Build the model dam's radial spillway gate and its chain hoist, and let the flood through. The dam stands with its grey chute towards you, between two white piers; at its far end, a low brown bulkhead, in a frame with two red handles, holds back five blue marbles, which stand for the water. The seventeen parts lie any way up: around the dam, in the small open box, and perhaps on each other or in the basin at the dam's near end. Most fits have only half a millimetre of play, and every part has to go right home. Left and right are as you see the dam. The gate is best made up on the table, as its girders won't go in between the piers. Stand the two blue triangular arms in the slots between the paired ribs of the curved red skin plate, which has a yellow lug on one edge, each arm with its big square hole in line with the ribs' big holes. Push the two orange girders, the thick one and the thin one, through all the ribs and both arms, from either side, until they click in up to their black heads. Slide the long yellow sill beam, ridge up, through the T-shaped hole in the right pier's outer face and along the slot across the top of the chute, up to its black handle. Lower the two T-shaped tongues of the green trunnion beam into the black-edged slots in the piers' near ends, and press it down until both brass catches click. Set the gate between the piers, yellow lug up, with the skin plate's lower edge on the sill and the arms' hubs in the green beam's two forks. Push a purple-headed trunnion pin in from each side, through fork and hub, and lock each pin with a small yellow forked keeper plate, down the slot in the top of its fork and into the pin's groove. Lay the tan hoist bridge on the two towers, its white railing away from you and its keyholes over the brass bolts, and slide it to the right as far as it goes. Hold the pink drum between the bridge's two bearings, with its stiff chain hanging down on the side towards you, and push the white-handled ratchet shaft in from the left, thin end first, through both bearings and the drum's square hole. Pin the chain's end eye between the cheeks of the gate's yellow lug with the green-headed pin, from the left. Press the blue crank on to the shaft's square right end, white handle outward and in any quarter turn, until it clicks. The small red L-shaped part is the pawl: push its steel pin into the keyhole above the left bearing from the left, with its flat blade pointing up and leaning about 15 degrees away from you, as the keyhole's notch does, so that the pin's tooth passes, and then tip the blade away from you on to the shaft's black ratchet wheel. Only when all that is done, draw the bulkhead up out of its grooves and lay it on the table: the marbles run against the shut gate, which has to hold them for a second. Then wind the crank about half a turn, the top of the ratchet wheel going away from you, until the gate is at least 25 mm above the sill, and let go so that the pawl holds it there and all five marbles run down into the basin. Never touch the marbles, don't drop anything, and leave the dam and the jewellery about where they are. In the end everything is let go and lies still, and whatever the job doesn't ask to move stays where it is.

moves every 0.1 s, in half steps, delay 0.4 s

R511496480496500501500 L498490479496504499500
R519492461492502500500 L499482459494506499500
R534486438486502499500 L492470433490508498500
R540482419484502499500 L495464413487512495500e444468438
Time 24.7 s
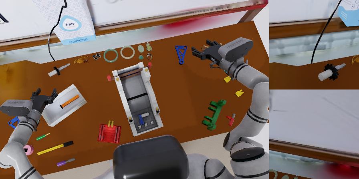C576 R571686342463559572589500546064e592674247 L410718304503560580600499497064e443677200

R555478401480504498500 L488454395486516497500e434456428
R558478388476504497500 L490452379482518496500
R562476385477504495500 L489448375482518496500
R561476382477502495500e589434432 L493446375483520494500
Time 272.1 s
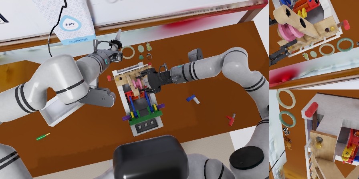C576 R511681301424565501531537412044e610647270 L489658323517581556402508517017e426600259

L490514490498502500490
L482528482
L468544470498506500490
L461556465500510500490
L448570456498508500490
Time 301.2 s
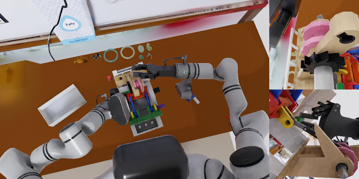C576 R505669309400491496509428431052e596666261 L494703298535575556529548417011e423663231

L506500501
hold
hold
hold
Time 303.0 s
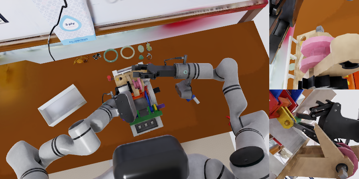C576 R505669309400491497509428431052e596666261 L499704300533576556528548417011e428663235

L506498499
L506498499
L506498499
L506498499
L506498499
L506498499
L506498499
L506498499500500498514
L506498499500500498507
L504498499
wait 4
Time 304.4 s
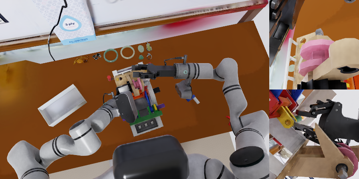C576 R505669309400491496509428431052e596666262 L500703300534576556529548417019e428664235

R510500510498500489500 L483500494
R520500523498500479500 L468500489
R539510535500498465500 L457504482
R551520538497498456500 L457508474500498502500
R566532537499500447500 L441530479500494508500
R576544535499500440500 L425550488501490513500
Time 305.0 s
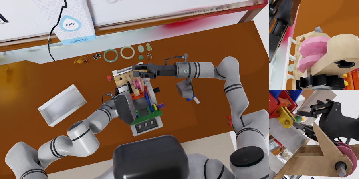C576 R506669310400495496506426432052e598664263 L498703299534576556528548417018e426663233

R583556531500500436500 L426550519498490510500
R587562523500500436500 L434542547496494507500
R590574512500500436500 L451524557499496506500
R593582504498500436500 L464518550e499492516
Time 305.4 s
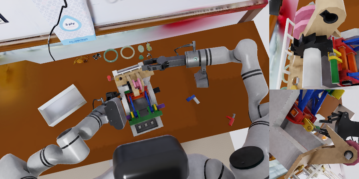C576 R516674317404527495482426435052e606652270 L488707295530576557529550418018e420663226

R591588496499502438500 L477510540e503498513
R588590489501502441500 L483508531500498502500
R586594482502502445500 L494502517
R582594479501502449500 L501500506
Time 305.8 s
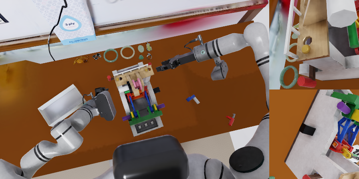C576 R533689320426567494451440437052e611638276 L476715303524579557529550419018e416660223

R566580480501502459500
R549564482503502470500
R532546485501500478500
R525536487500500484500e488548489
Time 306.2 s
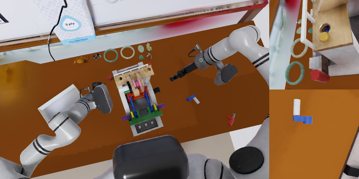C576 R551709316459591494429464439052e612632277 L473716308523579557529550419018e416660225

R523536487501500486500e472602471
R527550471498502483500
R521546470497502487500
R514530483500502492500
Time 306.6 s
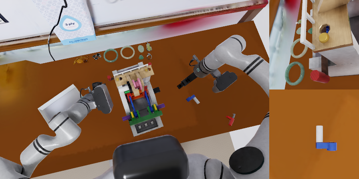C576 R561721313479598495423481439052e611635277 L473716308523579557529550419018e416660225

R510516490499502494500e488526487
R503506495
hold
hold
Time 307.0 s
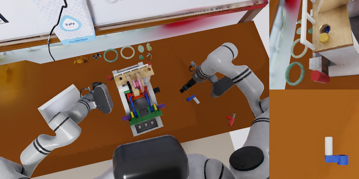C576 R565729310489599495421489440052e606650272 L473716308523579557529550419018e416660225

hold
R511504488
R520506476
R529512463
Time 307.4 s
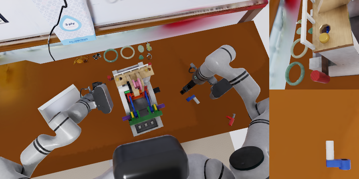C576 R566730309491599495421490440052e605653271 L473716308523579557529550419018e416660225

R533514460e508538444
R528520467e493546447
R513530468
R503526484
R501524494
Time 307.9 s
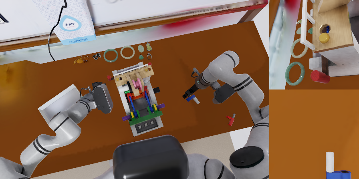C576 R570731304491599496421490440052e608654266 L473716308523579557529550419018e416660225

R498518498e473530482
R500512498e467534482
R495508493498502502460
R499504496500502502460
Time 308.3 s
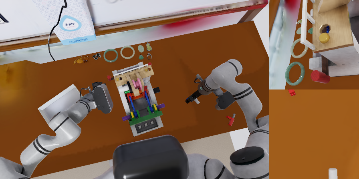C576 R573736300491599495421490440052e606661259 L473716308523579557529550419018e416660225

R500500498500500500460
R500500498500500500460
R500502498500500500460
hold
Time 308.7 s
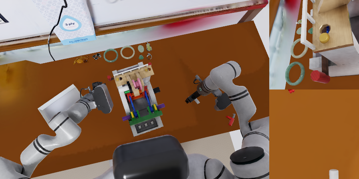C576 R572738299491599495420490440043e603665257 L473716308523579557529550419018e416660225

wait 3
R500484500 L505480495505512503500
R500468500500498500490 L510460492510526508500
R495462503504472501490 L514436483517538514500
R493468505505448503490e497496512 L513422476523546517500
R489474506507430506490e499492514 L518402473532556521500
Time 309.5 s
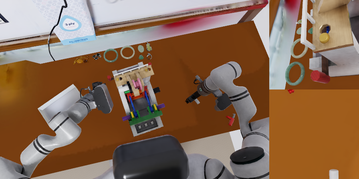C576 R572738299490599495420489440043e603665257 L473715308523579557528551419018e415659225

R480478506509422506490 L518390473538560525500
R482476506509418506490 L536392496543562526500
R484476509509414506490 L547396519549564527500
R484476509511416506490 L558420545544552522500e499456541
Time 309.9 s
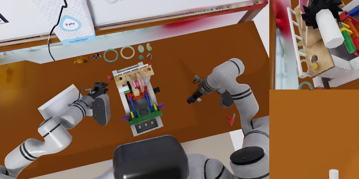C576 R571732299490599495440490420043e604663259 L477701304533573560496564424018e408649225

R484476509511416506490 L560448564539540519500e518482559
R484478509511416505490 L561470567530530513500
R484476509511416505490e497482524 L556482562523524509500
R482476508509414506490e495484523 L546492553515518507500
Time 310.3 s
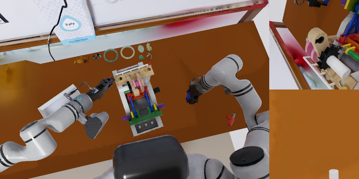C576 R567728300488599494500494400043e606659263 L486679305549560563454579460018e401633226

R480476506509416506490 L539496546511512505500
R482476506509416504490 L530500533508508502500e522508529
R484476507509414504490 L523504524506506501500
R482476508509416506490 L514504511
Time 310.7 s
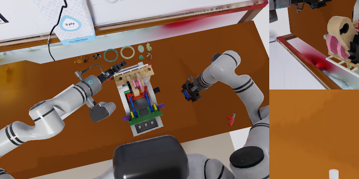C576 R563724301488599494561503421043e607654267 L496674319556552564440579488018e405631238

R482476508509416506490 L506502501
R482476508509416506490
R482476508509416506490
R482476508509416504490e483484523
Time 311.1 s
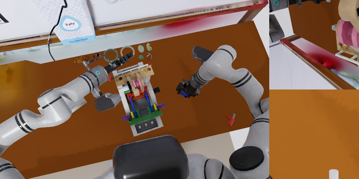C576 R559719301488599492596510475043e606649273 L501673326559550564438579496018e409632243

R480476508509416504490e481486522
R478476505507416506490
R481476504507416506490
R482474506507416506490
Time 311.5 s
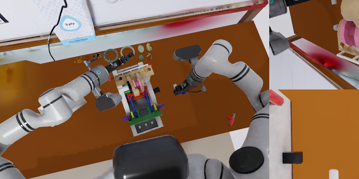C576 R555715302489599491591514540043e604645278 L502673326559549564438579496018e409632244

R482474506507416506490
R482474506507416504490
R482476506507416504490
R480476506505414505490
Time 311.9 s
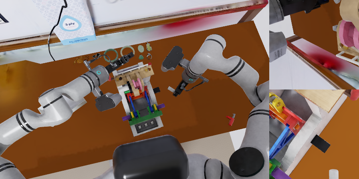C576 R551711303491599490547513587043e600641282 L502673326559550564438579496018e409632244

R480474506505416505490
R480474506505416503490
R480474506505416503490e472484516
R480474506505416505490e474486515
